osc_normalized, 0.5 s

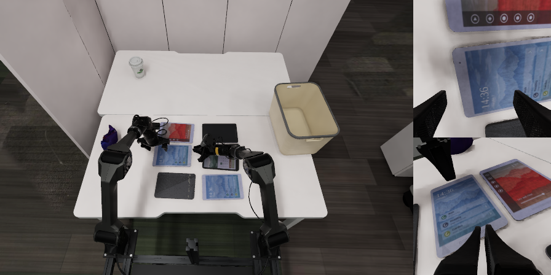R 443 8 55, 28 83 -48, 88 -42 -21, 5. L 441 202 58, -2 -15 -99, -11 -98 15, 84. Camera -152 -34 1096, 54 -1 -84, 1 -100 2

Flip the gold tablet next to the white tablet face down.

[0.060, 0.000, -0.072, -0.113, -0.136, 0.105, 0.92, 0.055, 0.003, -0.074, 0.018, 0.011, -0.018, -0.70]
